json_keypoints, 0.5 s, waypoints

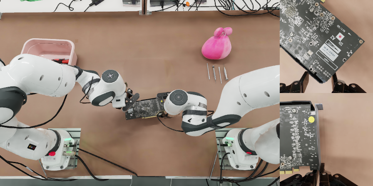R 141 -113 59, -4 1 -100, 12 -99 -2, 4. L 224 133 62, -8 -11 -99, -75 66 -1, 44. Camera -44 38 1051, 32 1 -95, 0 -100 -1
{"right": {"points": [145.1, -114.5, 179.0, 139.3, -101.1, 59.3, 142.2, -124.4, 58.9]}, "left": {"points": [233.4, 146.7, 180.4, 199.6, 154.3, 61.1, 248.1, 111.8, 62.0]}}

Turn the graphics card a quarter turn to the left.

{"right": {"points": [185.6, -104.6, 214.8, 176.4, -84.1, 96.5, 185.0, -102.4, 94.4]}, "left": {"points": [186.4, 128.5, 217.8, 157.6, 118.2, 97.5, 216.3, 93.2, 102.6]}}
